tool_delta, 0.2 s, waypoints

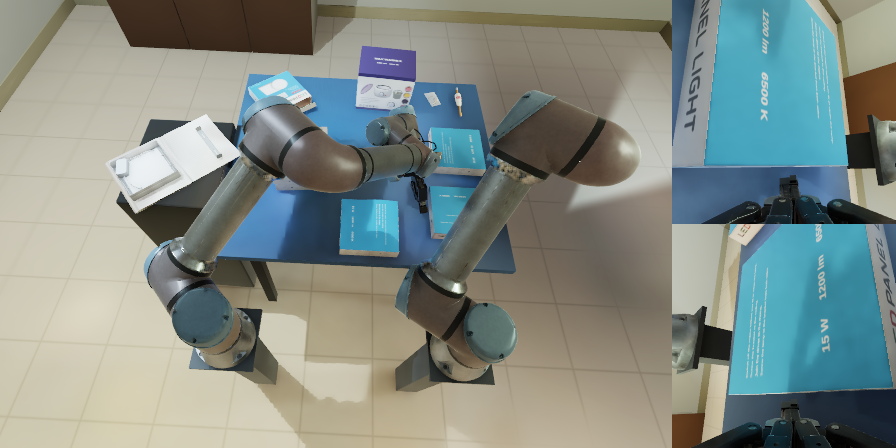R 520 960 590, -34 61 -71, 3 76 65, 0. L 298 964 602, 26 62 -74, -3 -77 -64, 0. Camera 986, 2 87 49, 100 -2 0

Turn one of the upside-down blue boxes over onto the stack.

R505501503500500500501 L505500504500500500499
